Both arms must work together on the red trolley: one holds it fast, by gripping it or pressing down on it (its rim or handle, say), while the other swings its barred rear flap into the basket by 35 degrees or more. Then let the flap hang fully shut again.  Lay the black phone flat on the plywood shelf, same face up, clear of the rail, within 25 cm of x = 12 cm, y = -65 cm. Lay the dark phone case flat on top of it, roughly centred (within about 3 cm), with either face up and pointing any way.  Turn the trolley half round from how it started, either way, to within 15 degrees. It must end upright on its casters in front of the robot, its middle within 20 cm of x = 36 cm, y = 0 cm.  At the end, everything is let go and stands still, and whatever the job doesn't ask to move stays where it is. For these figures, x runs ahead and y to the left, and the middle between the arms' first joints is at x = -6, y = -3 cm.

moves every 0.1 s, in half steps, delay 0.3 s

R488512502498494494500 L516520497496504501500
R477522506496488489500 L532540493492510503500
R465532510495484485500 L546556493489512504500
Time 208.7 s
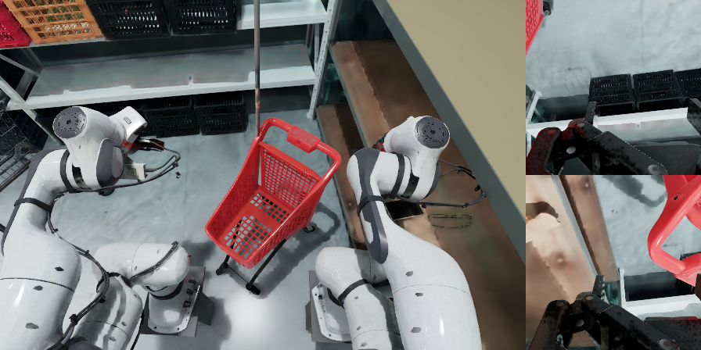C558 R582683382501589546400498506088e557634234 L404678390502588548400500503088e407636239

R467530514497482484500 L547554496489512504500
R472526510498486488500 L541546496489510504500
R472526510498486488500 L541546496490510501500
R469530509495484485500 L542550494490512501500
R466532512495484485500 L547554494489512504500
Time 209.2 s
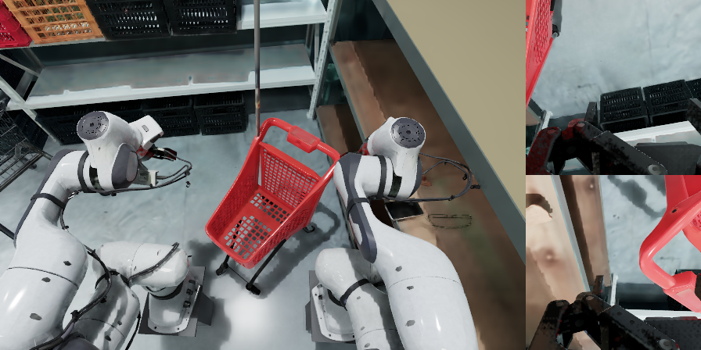C558 R575689383505590543401509492088e559632236 L413690388503592539401498513088e405634242

R469530513497484484500 L547554494489512504500
R470530510497484484500 L547552494489512504500
R467530509497484484500 L547554494488512502500
R468530511495484487500 L545554495488512502500
R468530511497482486500 L545554495489512504500
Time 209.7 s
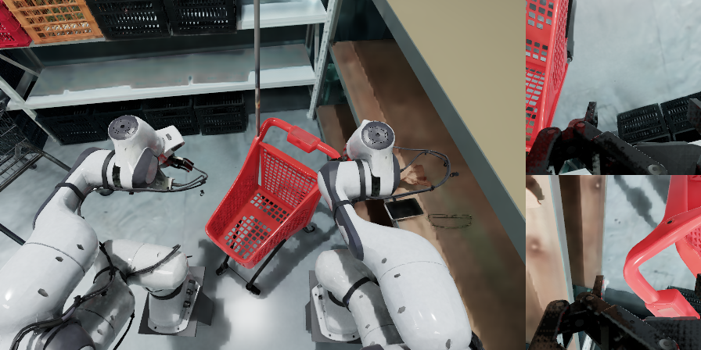C558 R568696385510591541405521478088e560629239 L423702386504595530403497523088e402628248

R468530511495482485500 L545552495491512503500
R465530510497484484500 L547554494491510503500
R466530512497484484500 L547554494488512502500
R466530512497484486500 L547554494489512504500
R468532511495484487500 L547552494489512504500
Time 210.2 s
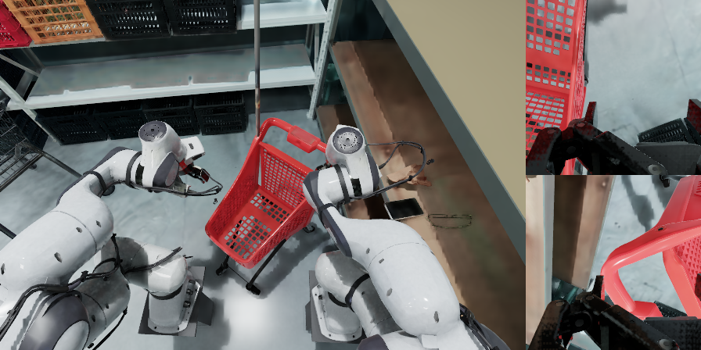C558 R559705387517591539414533461088e561624246 L435718383503598519406497535088e401619262

R466530512495484485500 L547552494489512504500
R466528512497484484500 L547552494488512502500
R466530512497484484500 L544548498490510501500
R470530510497484484500 L535540496491508503500
R472526512497486486500 L530532496492508503500
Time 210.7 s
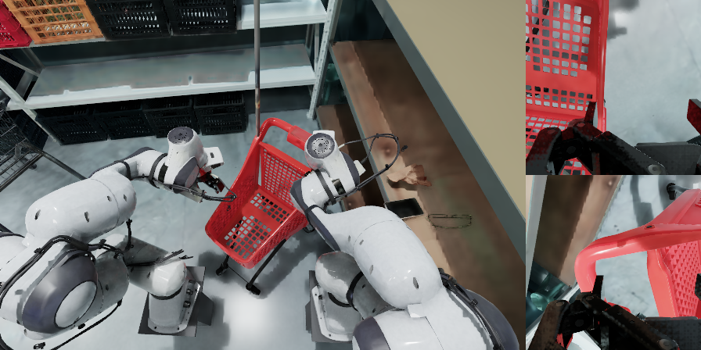C558 R551712389522590538425541448088e559619253 L446731381502600508411498545088e404612276

R482514510499492492500 L519520500496504501500
R486512507498494494500 L513514500497502499500
R487512506497492492500 L510510499498502501500
R484514508497492492500 L512510498
R488512508500494494500 L511508501498502501500
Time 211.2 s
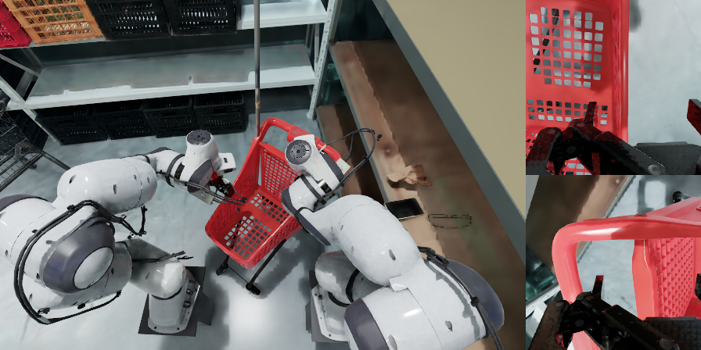C558 R544718391527588539437547438088e556615261 L453739380500600502414499550088e409609290

R489510506501494496500 L506508500
R493506505e505494513 L504504501
R493506505499496496500e505494515 L504502501
R491508503499496496500
R488510502499496496500
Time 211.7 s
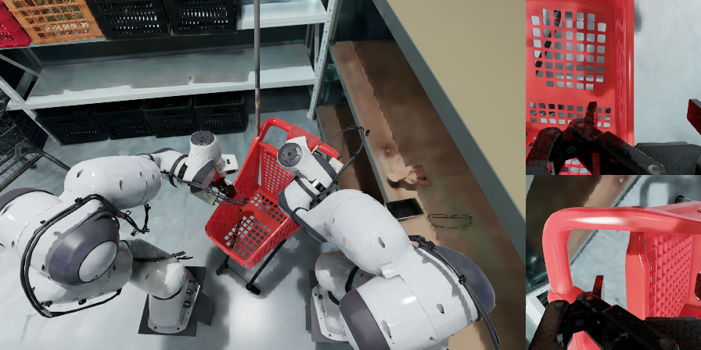C558 R541721392530587539443549434088e554614265 L454741380500600501414499552088e411608292

R494504502
hold
hold
hold
hold
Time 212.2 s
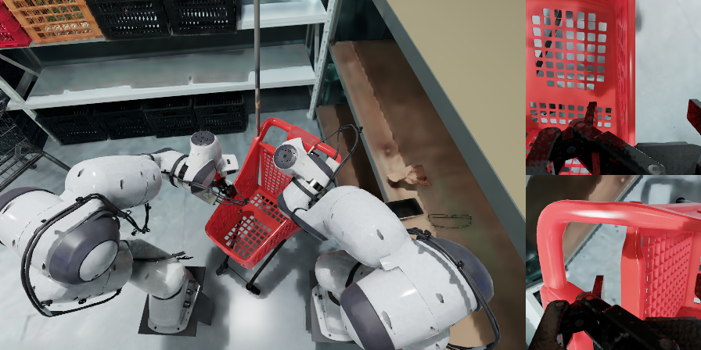C558 R539722393531587539446550432088e554613268 L455741380500600501414499552088e411608293

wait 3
R507514508500500500469 L502516499500500500460
R513530514500500500469 L501534497498500501460
R518546521500500500472 L501552497498500501463
R516546522500500500482 L503552497500500500473
R512532517502500499491 L504538499502500499482
R509524514 L501530497502500499491
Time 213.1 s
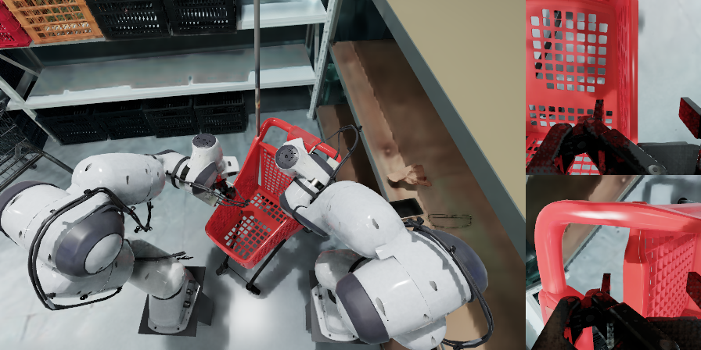C558 R541726395531587539446550432071e553612272 L455746380499600500414500552071e413608296

R508520510 L499524498
R508522510 L499524498
R508518510 L502520499
R507512508 L502516499
R504508505 L501512497
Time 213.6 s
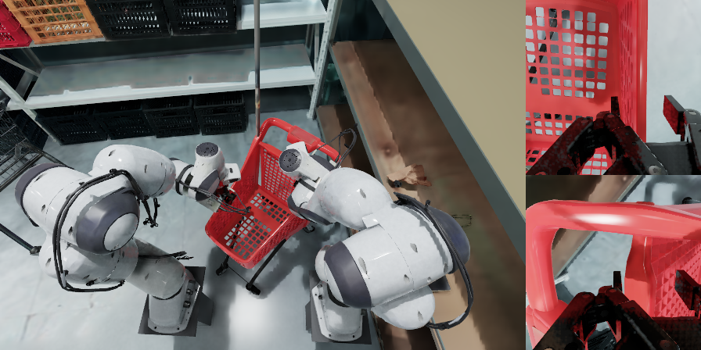C558 R544735399531587540446550432057e549610283 L455755379500600500414500552048e417608305

R504508505 L501512497
R504510505 L501512497
R505514507500498500500 L501514497
R504508505e510498518 L500510500
R503504503
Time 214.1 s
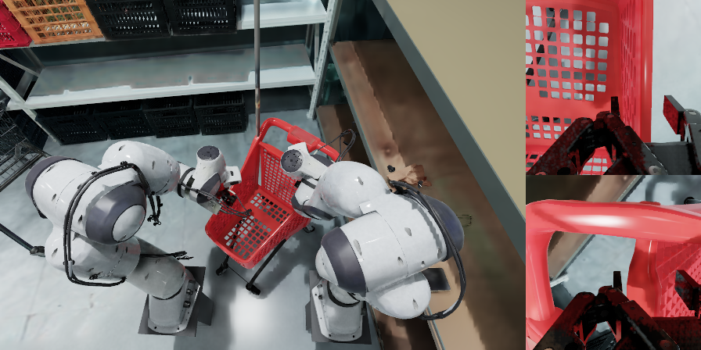C558 R545737400531586540446550432057e549610287 L456758379500600500414500552048e419609309

R500498500
hold
hold
hold
hold
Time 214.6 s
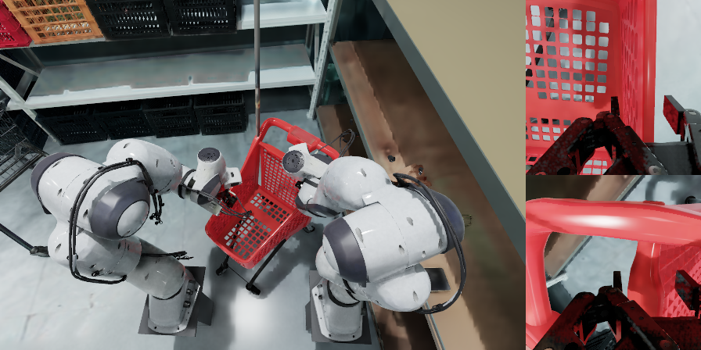C558 R546739401530587540447550432057e550609290 L456760379500600500414500552048e420609311

hold
hold
hold
hold
R502500499500500500460 L499500498498500501460
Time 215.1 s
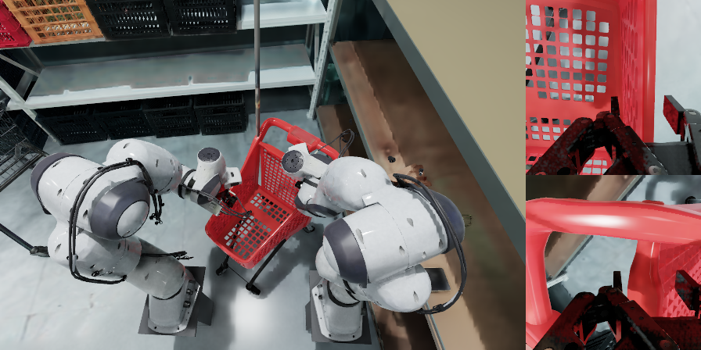C558 R546739401531586540447550432057e550609290 L456760379500600500414500552048e420609311

R500500500500500500460 L499500498498500501460
R500500500500500500460 L500500500500500500460
R500500500500500500460 L501500502499500498464
R500500500500500500465 L500500500500500500473
R499502498498500501474 L500500500500500500483
R497504497498500501478 L502500499500500500488
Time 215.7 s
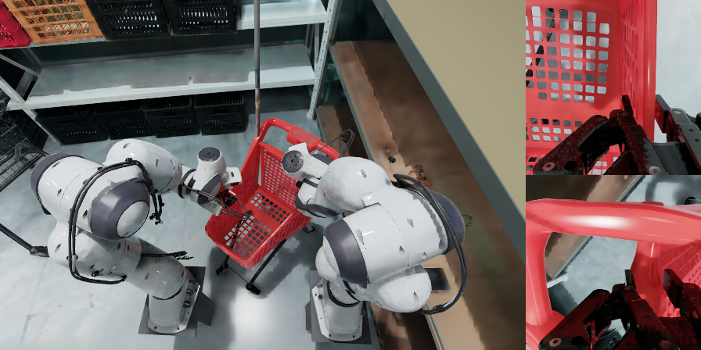C558 R546739401531586540447550432026e550609290 L456760379500600500414500552018e420609311

R497504497498500501478 L502500499500500500488
R497504497500500500478 L502500499500500500488
R497504497
R497504499
R497504497
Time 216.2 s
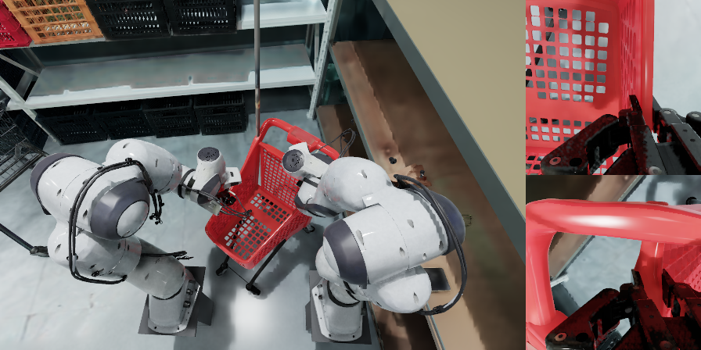C558 R546738401531586540447550432023e550609290 L455760379500600500414500552012e420609311

R497504497
R497504497492500507490
R494506496483500512490
R494506494473500520490
R492506494468500524490
R491504493467498526490
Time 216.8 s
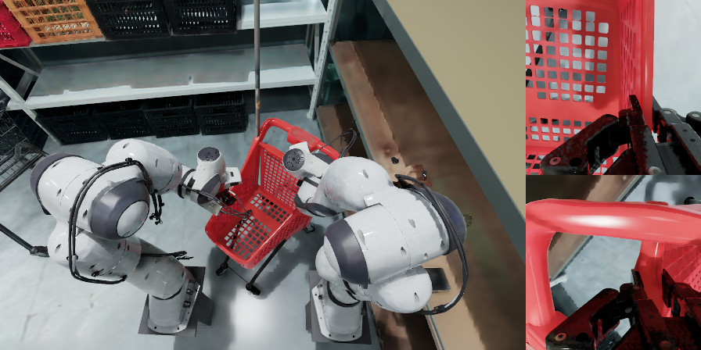C558 R546738401528589536445545430023e552609291 L456760379500600500414500552012e420609311

R491504493467498526490
R491502493469498526490
R491502493466500524490
R491502493468498524490
R489500493468498524490
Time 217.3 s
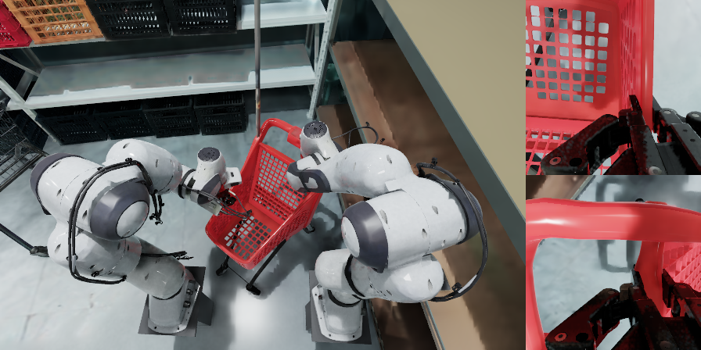C558 R546739400510599513439516422023e559608296 L456760379499600499414500552012e420609310

R490500495471498525490
R490500495470500523490
R492500494477500519490
R492500494483500512490
R492500496494500506490
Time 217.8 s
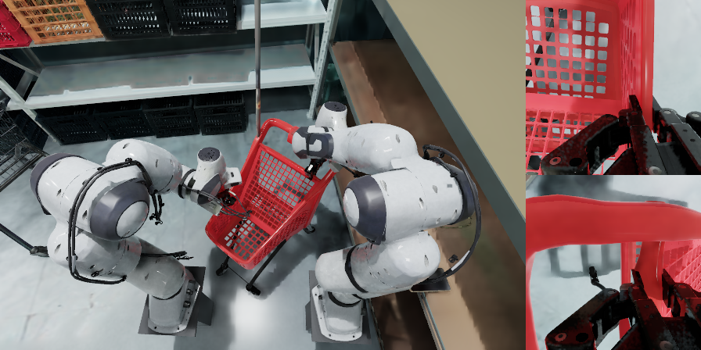C558 R545739398487598483440479423023e562609308 L456760379499600499414500552012e420609310

R492500496
R493500498
R493500498
R493500498
R493500498
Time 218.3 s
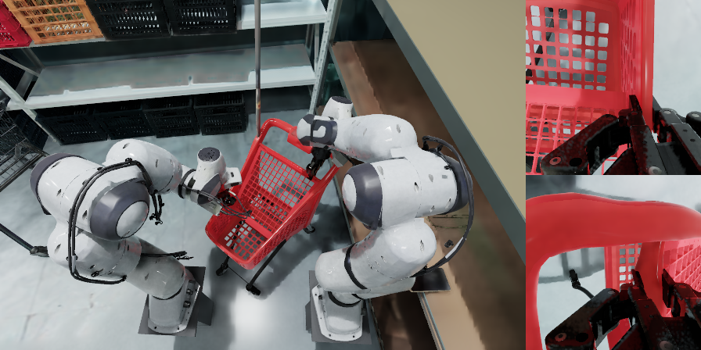C558 R545739398483596477441471425023e562610312 L456760379499600499414500552012e420609310

R493500498
R493500498
R493500498
R493500498
R493500498
R493500498
R493500498
R493500498507500495490
R494500500516500490490
R494500500527500480490
R496500499531500479490
R496500499530500477490
R493500498530498477490
R493502498530498477490
R493502498532500476490
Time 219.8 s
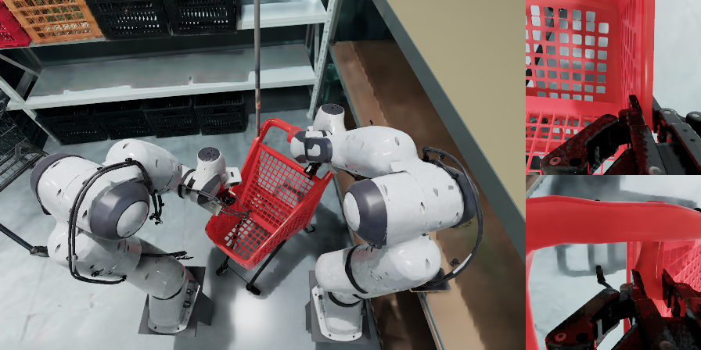C558 R545739399498600498439497421023e561609303 L456760379500600500414500551012e420609310

R493502498530500477490
R494502500530500477490
R494502500531500479490
R492502501531500479490
R492504501523498486490
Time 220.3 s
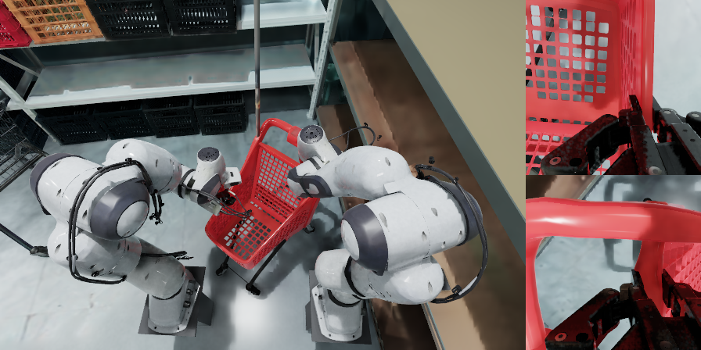C558 R546739400517596522441528424023e557608294 L455760379500600499414500551012e420609310

R491504499514498491490
R491506499
R490506497
R490506497
R490506497
